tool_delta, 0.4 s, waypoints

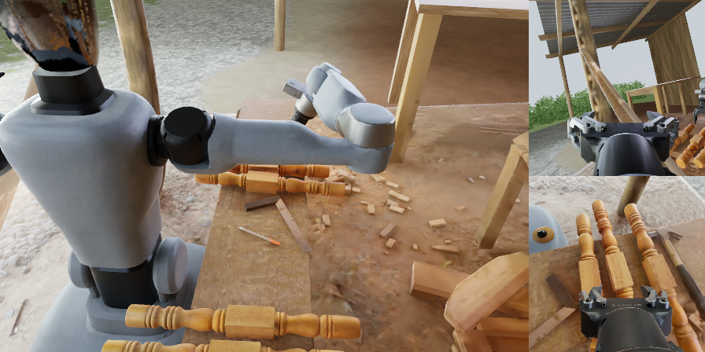R 54 654 1045, -37 90 24, 36 -9 93, 76. L -727 346 985, 69 -13 72, 72 21 -66, 102. Camera 781, 0 59 81, 100 0 0

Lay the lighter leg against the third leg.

R551502535522481472499 L528613604460483521500
